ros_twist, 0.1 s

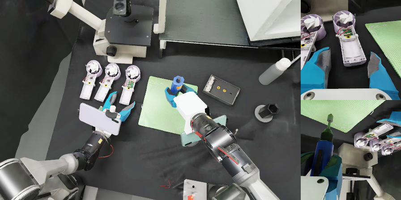R 349 -79 174, 64 34 -69, -49 87 -1, 31. L 352 113 19, 86 -33 -40, -36 -93 1, 63. Camera 58 -14 881, 33 2 -94, 7 -100 0

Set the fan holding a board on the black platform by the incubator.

right_twist: {linear: {x: 0.000, y: 0.000, z: 0.000}, angular: {x: 0.00, y: 0.00, z: 0.00}}
right_gripper: {position: 0.000}
left_twist: {linear: {x: 0.000, y: 0.000, z: 0.000}, angular: {x: 0.00, y: 0.00, z: 0.00}}
left_gripper: {position: 0.064}
